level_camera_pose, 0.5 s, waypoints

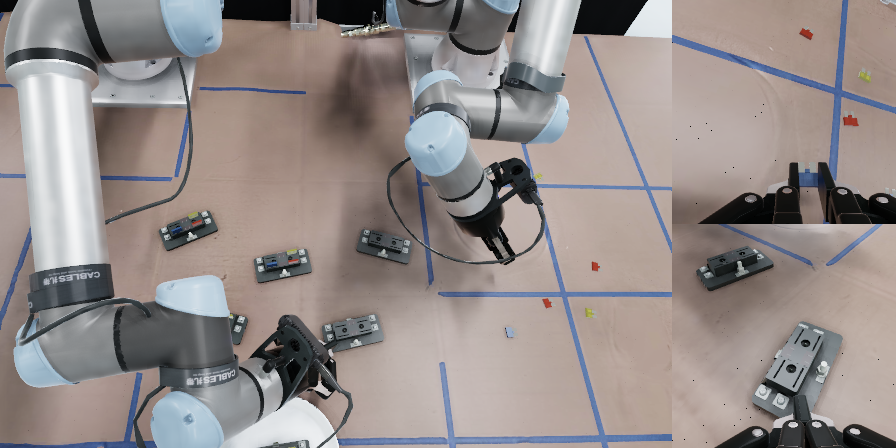R 35 778 219, 55 68 49, 66 0 -75, 0. L 336 734 374, 59 80 -14, 18 -30 -94, 16. Camera 798, 5 86 50, 100 -6 0
R509694305555568549566500425000 L584683343559580486518470406016

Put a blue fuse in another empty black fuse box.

L583681343552583481535459416000
